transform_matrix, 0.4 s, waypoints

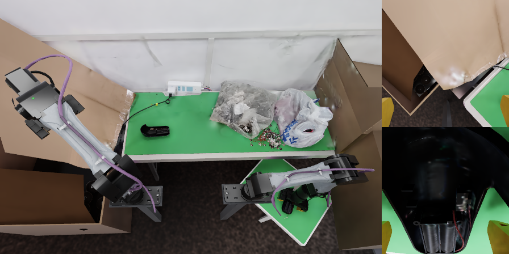R 3 -519 -257, -15 8 -99, -50 -86 1, 84. L 183 429 328, 36 39 -85, 74 -67 0, 92. Camera -194 20 899, 51 -2 -86, -3 -100 1
right matrix: 0.850 -0.505 -0.148 0.003 -0.499 -0.863 0.077 -0.519 -0.167 0.008 -0.986 -0.257; gripper: 0.084
left matrix: 0.570 0.740 0.357 0.183 0.630 -0.672 0.389 0.429 0.528 0.003 -0.849 0.328; gripper: 0.092

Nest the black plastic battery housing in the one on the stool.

right matrix: 0.906 -0.416 0.081 0.012 -0.410 -0.909 -0.079 -0.501 0.106 0.038 -0.994 -0.106; gripper: 0.093
left gripper: 0.093
